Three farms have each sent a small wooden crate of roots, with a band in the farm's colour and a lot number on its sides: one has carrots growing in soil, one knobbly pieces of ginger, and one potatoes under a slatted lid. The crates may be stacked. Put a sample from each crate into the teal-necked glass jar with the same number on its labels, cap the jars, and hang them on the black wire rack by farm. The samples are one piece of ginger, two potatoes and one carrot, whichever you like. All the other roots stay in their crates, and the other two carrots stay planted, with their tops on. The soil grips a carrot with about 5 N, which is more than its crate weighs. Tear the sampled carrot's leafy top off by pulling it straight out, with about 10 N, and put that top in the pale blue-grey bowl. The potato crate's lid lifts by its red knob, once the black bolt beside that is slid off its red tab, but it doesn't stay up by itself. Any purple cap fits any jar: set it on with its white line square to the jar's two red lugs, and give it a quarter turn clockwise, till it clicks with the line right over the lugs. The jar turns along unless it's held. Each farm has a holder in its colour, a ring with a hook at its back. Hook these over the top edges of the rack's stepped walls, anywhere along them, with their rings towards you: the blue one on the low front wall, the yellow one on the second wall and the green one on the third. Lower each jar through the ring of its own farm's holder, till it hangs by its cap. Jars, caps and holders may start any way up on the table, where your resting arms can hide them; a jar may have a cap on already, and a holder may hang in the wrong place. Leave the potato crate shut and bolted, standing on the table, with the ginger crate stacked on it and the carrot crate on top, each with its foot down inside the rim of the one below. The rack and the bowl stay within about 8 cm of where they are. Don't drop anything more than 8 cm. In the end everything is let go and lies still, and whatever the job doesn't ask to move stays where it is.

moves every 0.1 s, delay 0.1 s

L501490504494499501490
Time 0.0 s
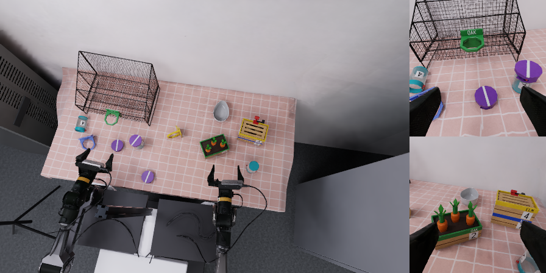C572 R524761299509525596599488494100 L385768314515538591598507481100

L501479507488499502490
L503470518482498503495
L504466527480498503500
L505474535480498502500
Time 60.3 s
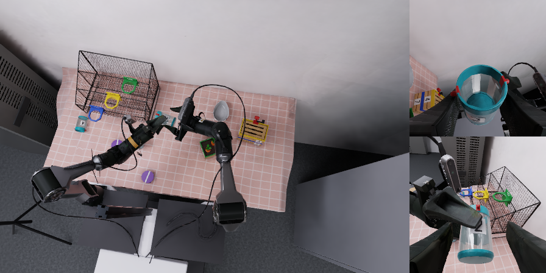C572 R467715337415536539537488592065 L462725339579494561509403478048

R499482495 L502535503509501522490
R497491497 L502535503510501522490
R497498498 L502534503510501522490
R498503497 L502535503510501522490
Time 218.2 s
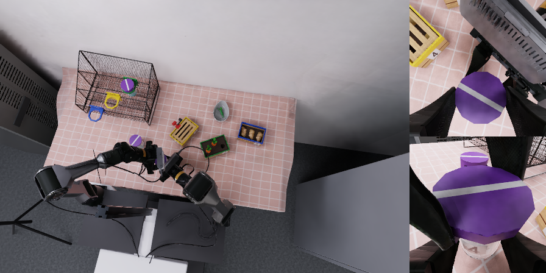C572 R449789311434544561564492576048 L449774307541590513512509401059

R499498501 L499503502503500498490
R499498501 L498502502
R498498501 L497502501
R498498500 L497502501
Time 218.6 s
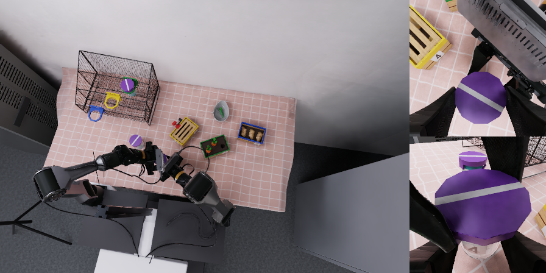C572 R449789311434544561565492576048 L449775307542589515511511401059

R498498500 L497502501
R498498500 L497502500
R498499500 L497502500
R498498501 L497501500
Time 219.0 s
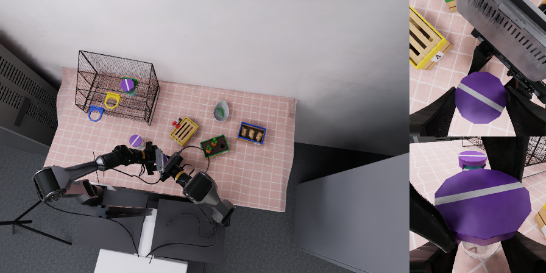C572 R449789311434544561565492576048 L449775307543589515512511401059

R498498501 L498501500
R498498501 L498501500
R498498500 L498501500
R498498501 L498501500
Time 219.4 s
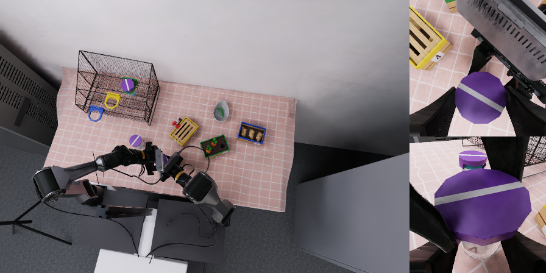C572 R449789311434544561565492576048 L449775307543589515512512401059

R499498501
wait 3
R499498500500494500490 L499501500500506501490
R500499500500487500490 L499501499500513502490
R499499499500481499490 L499501499500519503490
R499500497499479498490 L500501498500521503490
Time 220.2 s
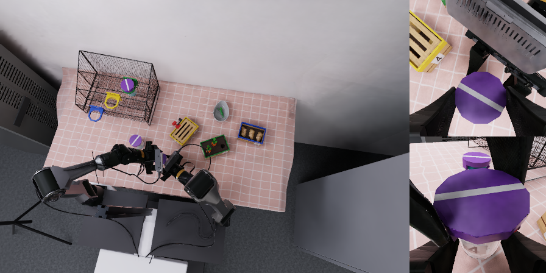C572 R449788312427543554556491583048 L449774308545589512502513401059

R500502496498479497490 L500503497499522504490
R500502495498479497490 L501502495500524504490
R501502495498480497490 L501502496500523504490
R501502496498480497490 L501502497500523504490
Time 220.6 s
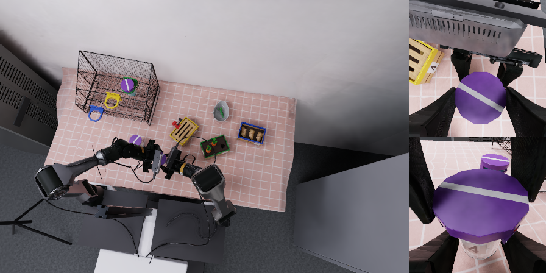C572 R448788311418545535534490594048 L448774308544590502479513403059

R501502496498481497490 L501503498500521503490
R501502496498483497490 L502503497499520503490
R502503496498489498490 L501503497499514503490
R502502497498495499490 L501503498499508502490
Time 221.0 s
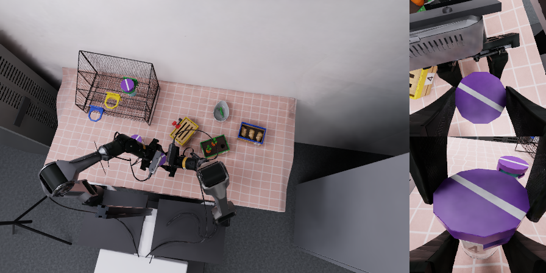C572 R448788310414547517514490599048 L448774308541591494460512409059

R501502499 L501503499499504501490
R501502499 L501502499500504501490
R501502499 L501503499500504501490
R501502499 L501503498500504501490
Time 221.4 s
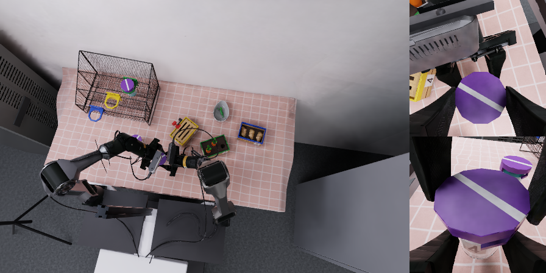C572 R449788311413547516514491599048 L448774308542591494461512409059

R501502499 L501502498500504501490
L500502498501503501490
L500501499501503501490
hold
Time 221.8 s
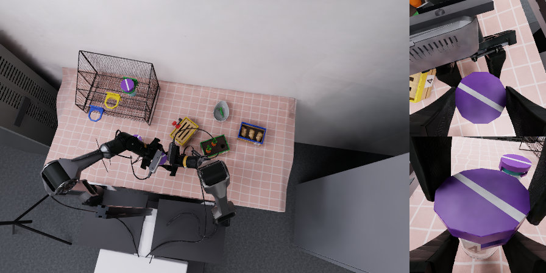C572 R449788311414548516514492599048 L448774309541591493460511409059

hold
hold
hold
R500500499501500500518
R500500499501500500518
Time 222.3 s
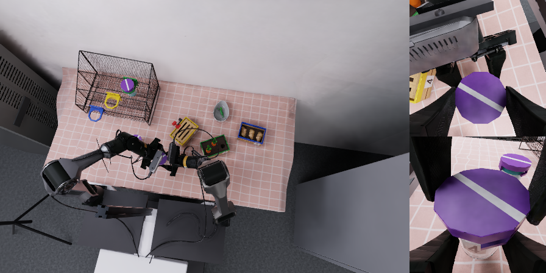C572 R449789311414548517514492599049 L448775308541591493459511410059

R500499499500500500515
R504504500499501497500 L501496500498494499490
R514502499498502496500 L495487508497485497490
R523498497498502496500 L487479515497479497490
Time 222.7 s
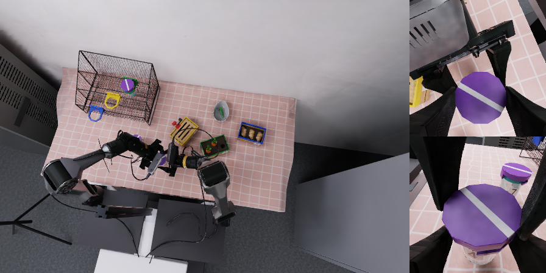C572 R448786310412545516512490599064 L447776308538592493454512412059

R527495496498502497500 L480472522497475497490
R527494497498502497500 L476468525498473497490
R518498498498501498500 L482477519499480497490
R511500499 L482477520500480497490
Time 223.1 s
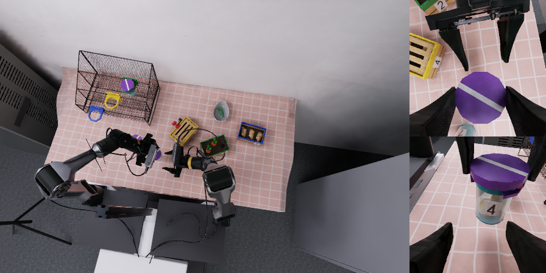C572 R455783309413546515512490599064 L441769314541591500477511403059

R507501500 L479475523500478497490
R506501501 L484479518499482498490
R504501501 L482477521500480497490
R503502501 L479473524500478497490
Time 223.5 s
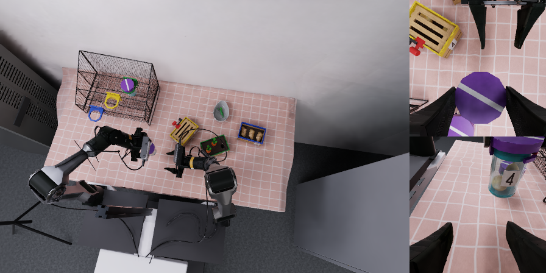C572 R456783308413547515512490599064 L435764319540591506494509401059

R503502501 L484476520501482497490
R503501502 L482475523501480497490
R503501502 L479474525501478496490
R502501501 L484477521501482496490
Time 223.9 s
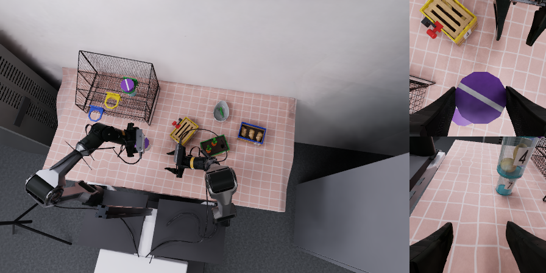C572 R457783309413547516513491599064 L428758325539591514516508402059

L481476523502480496490
L478475525501478497490
L473472529501474496490
L471471532502472496490
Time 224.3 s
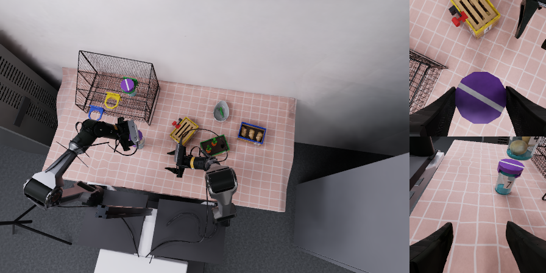C572 R457783309413547516513491599064 L421753332536591521537507407059

L470473532502472496490
L470474531501472496490
L469475531501472496490
L470477531501472497490
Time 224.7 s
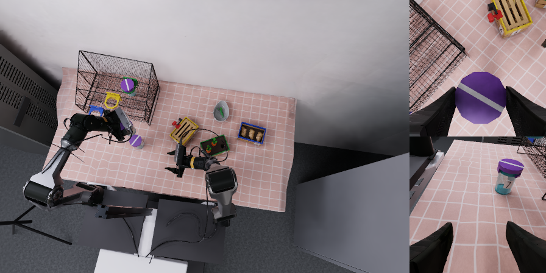C572 R457783309413547516513491599064 L413748340531590529559506420059

L470480532501472497490
L470483532501472497490
L469484531501472497490
L469485531501472497490
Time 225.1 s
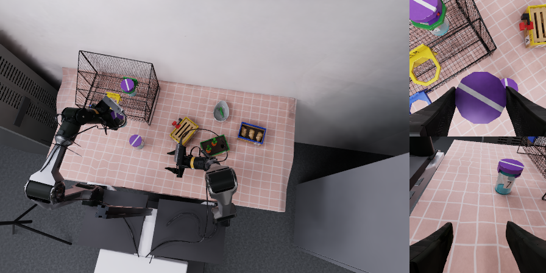C572 R457783309413547516513491599064 L403743350521590537581505442059

L479488522501480497490
L481489521501481497490
L482490520501482497490
L482490520502481497490
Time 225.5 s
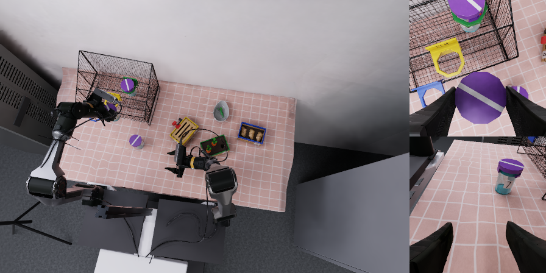C572 R457783309413547516513491599064 L398741355515591539590504456059

L482491519502483498490
L485491516502485498490
L487491515503487498490
L489492513503489498490
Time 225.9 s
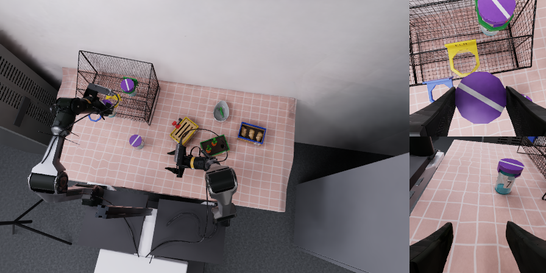C572 R457783309413547516513491599064 L394741359510591540595503469059

L491492511503491498490
L491492511503491498490
L491492511503491498490
L490492512503490498490
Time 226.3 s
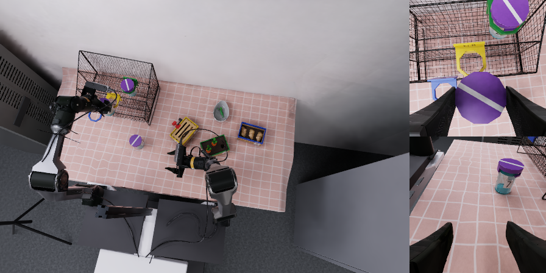C572 R457783309413547516513491599064 L392741361507591541597503476059

L492492510503492498490
L494492508503494499490
L496492506503496499490
L497492506503497499490
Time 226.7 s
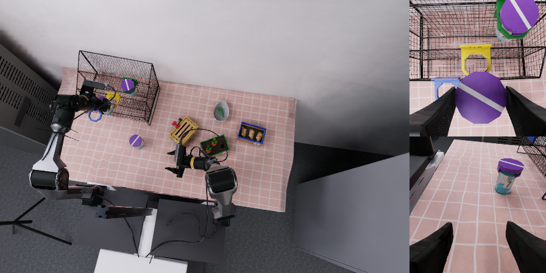C572 R457783309413547516513491599064 L391741362506591541598503480059

L497493505503497498490
L498493505503497498490
L498494505503497499490
L500495504502498499490
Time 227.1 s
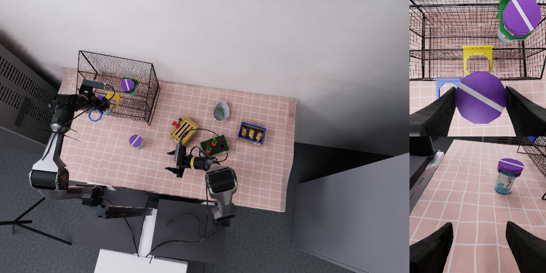C572 R457783309413547516513491599064 L390740363506591542598502482059

L500496503
L500498502
hold
hold
